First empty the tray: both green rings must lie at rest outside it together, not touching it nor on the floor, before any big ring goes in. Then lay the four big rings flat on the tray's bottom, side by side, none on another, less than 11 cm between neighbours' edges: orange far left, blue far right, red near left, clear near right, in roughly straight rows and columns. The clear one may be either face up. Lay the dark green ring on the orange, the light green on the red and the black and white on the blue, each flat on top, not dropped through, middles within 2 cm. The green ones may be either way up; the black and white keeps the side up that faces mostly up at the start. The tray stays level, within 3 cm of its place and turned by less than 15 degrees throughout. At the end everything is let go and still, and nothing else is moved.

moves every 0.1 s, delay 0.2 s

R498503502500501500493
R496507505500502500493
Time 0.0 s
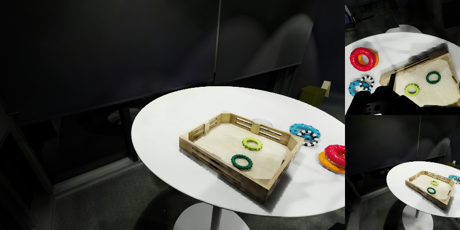C529 R583530308496599510403498475088e670457217

R489517512499505500495
R482526519499508500500
R473539529498512499500
R467549537497515499500
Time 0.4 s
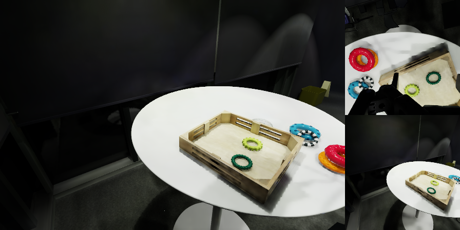C529 R582532309496599509403498475081e670457218

R461557543496517498500
R457561547495518498500
R453561550495519499500
R450561551495519499500
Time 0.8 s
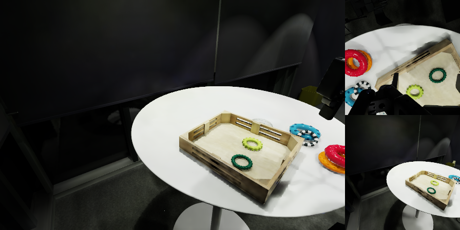C529 R574546318498600509401499489081e658450230

R450560551494519500500
R449559549494518500500
R452554546494517501500
R455549542495516501500
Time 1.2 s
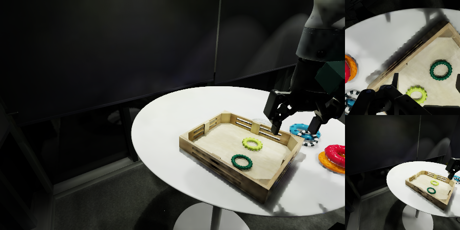C529 R564564330501600506400500506081e643446255

R462540536496513501500
R468533531497511501500
R476522525499509501500
R482514520500507501500
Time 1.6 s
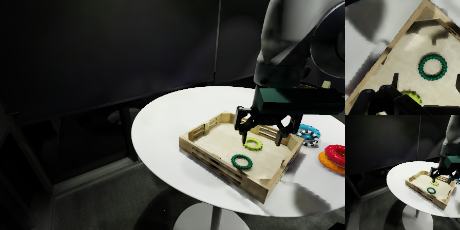C529 R553579340501600501402501520081e634450279

R487506514501504500500
R491501510501503500500
R493498507
R495497506
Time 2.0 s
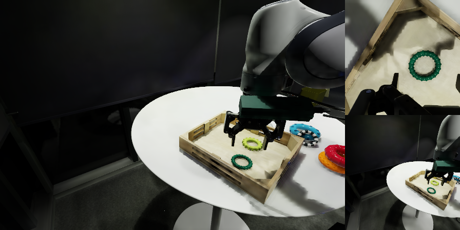C529 R549584344500600499403500525081e631455288

R497497506
R497497505
R498498505
R499499503
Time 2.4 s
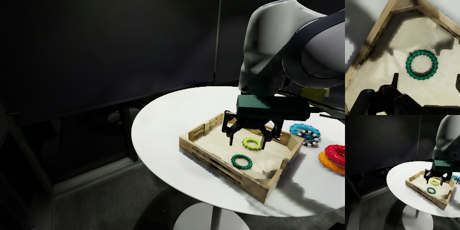C529 R548584345500600499403500526081e631455288

hold
hold
hold
hold
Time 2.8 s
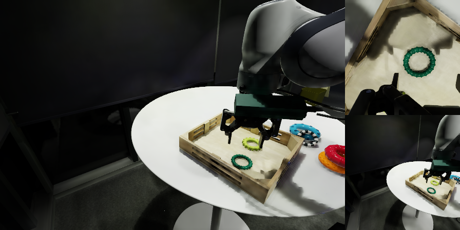C529 R548584346500600500404500527081e630455289

hold
hold
R501505499
R501510500
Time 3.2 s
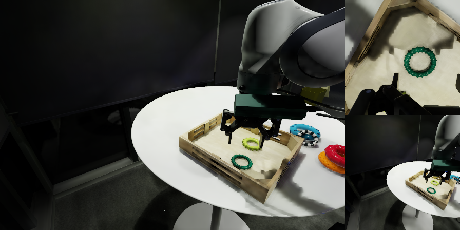C529 R548584346500600500404500527081e630455289

R501523500
R501534500
R499537500
R498537500
R498530499
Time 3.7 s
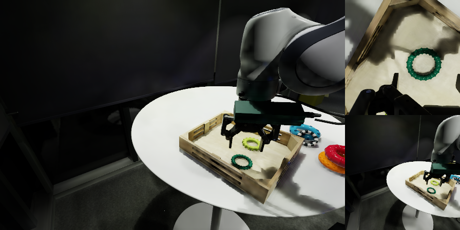C529 R549589346502600500404502527081e629457291

R497523500
R497515500
R497510500501500503500
R497506501502500503500
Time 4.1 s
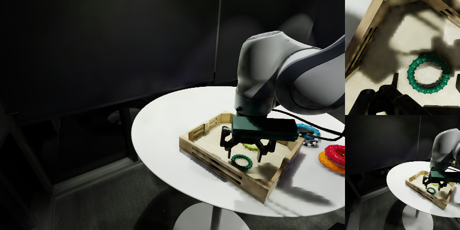C529 R549598346502600499404503527081e626460296

R497503501
R497502500
R497501499
R498501499
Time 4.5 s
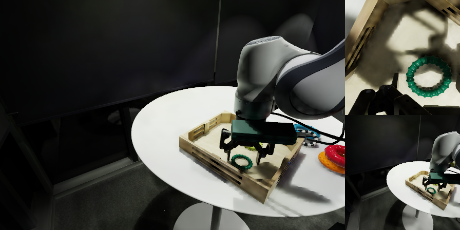C529 R549600346502600499404502527081e626461297

hold
R501501499500500501460
R502500499500500500460
R502499499500500500460
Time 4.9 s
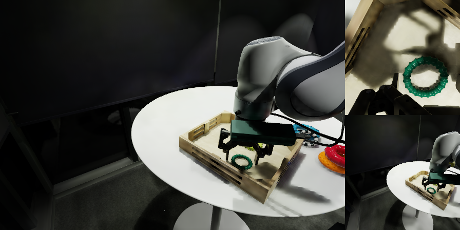C529 R548600346500600500404500527079e626461297

R501499499500500500460
R501499499500500500460
R501499499500500500460
R501499499500500500460
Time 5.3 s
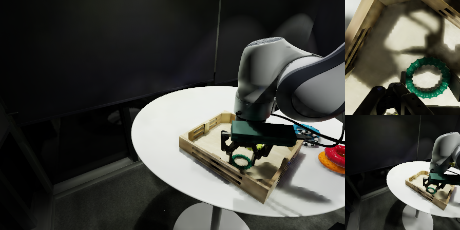C529 R548600346500600500404500527062e626461297

R501499499
R502499499
R502499499
R502499499
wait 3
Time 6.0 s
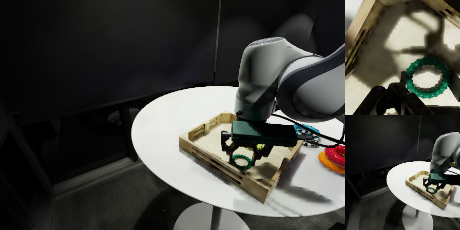C529 R548600346500600500404500527062e626461297

R500494501
R500489501
R499474501
R499461500
R494450496
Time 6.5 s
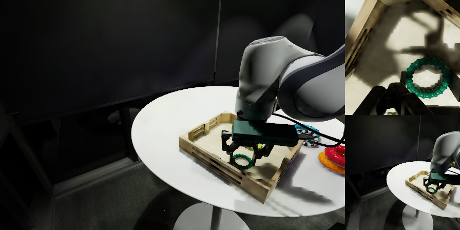C529 R548599346500600501404500527062e626460296

R488444492
R473448487498500499490
R459456483
R440471478497502499490
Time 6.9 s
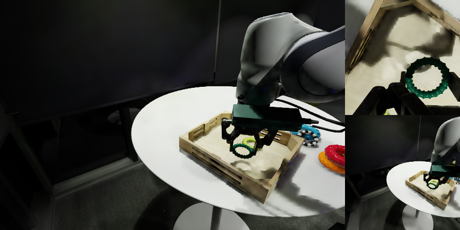C529 R547587346500600502404499529062e628457290

R426484473497504499490
R421501472496505499490
R421515476496505499490
R435532485497504499490
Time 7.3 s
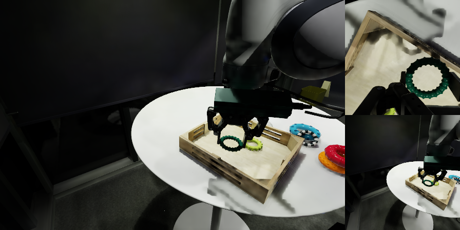C529 R533577339499600503405498530062e625456287

R447543494497504498490
R464548501497503498490
R474548505498502499490
R481542508
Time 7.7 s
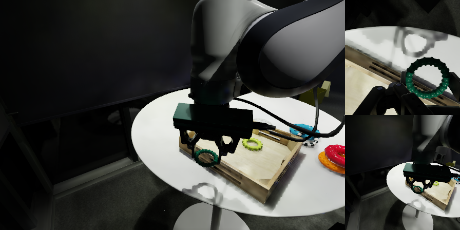C529 R516583331499600501406499533062e616463291

R485535508
R487527507
R488521506
R488517505
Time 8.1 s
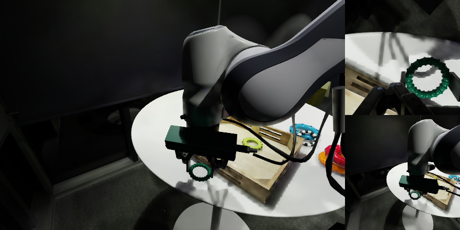C529 R514594331500600500406500534062e610469296

R489515505
R489513505
R489511505
R489509505
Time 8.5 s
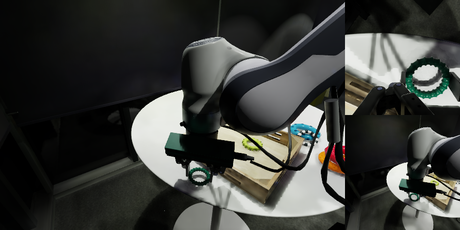C529 R513598331500600500406500534062e609471297

R489507505
R490506505
R490506505
R491506504
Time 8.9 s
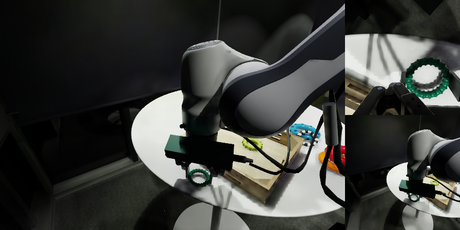C529 R513599331500600500406500534062e608472297

R494505503
R497503502
hold
R501498500
